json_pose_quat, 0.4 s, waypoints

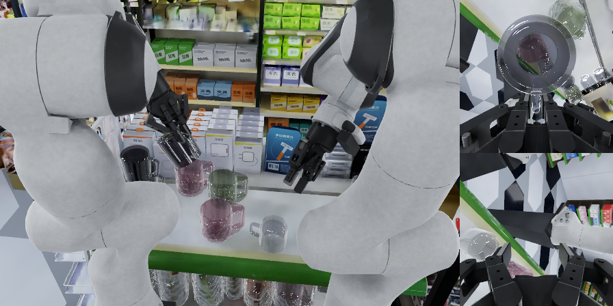R 272 -114 231, -60 45 -66, -51 43 75, 62. L 321 165 322, -17 -53 -83, 80 -56 19, 13. Camera -472 -45 838, 81 10 -58, 12 -99 0
{"right": {"position": [0.272, -0.114, 0.231], "rotation": [0.189, 0.392, -0.823, -0.364], "gripper": 0.062}, "left": {"position": [0.321, 0.165, 0.322], "rotation": [0.210, 0.860, 0.418, -0.202], "gripper": 0.013}}

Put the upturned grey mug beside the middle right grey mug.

{"right": {"position": [0.270, -0.142, 0.201], "rotation": [0.175, 0.558, -0.766, -0.266], "gripper": 0.070}, "left": {"position": [0.317, 0.219, 0.314], "rotation": [0.097, 0.822, 0.545, -0.134], "gripper": 0.000}}
